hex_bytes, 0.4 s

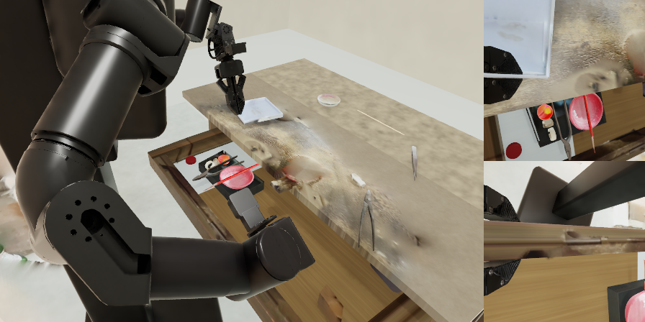R 1 681 481, -27 86 42, 84 -1 55, 48. L -13 562 1001, 20 88 -43, -92 1 -40, 5. Camera 603, 0 61 79, 100 0 0

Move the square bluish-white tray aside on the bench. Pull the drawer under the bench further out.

7FF727800800800800A7560D8026FF8917F86EBFFF
